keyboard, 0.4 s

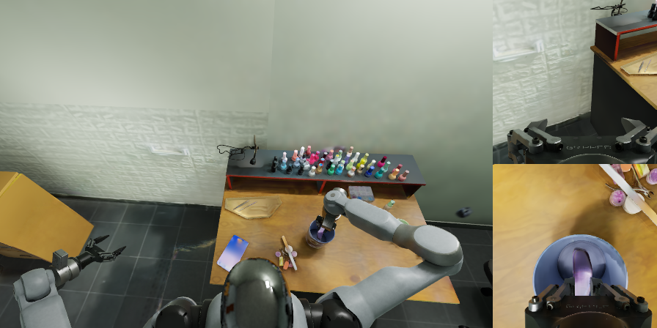R 340 1149 474, 0 100 1, -87 -1 50, 20. L -587 988 376, 39 57 72, 88 0 -47, 102. Camera 1272, -2 78 62, 100 3 0

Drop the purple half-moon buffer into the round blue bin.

R> f36 w1 x20
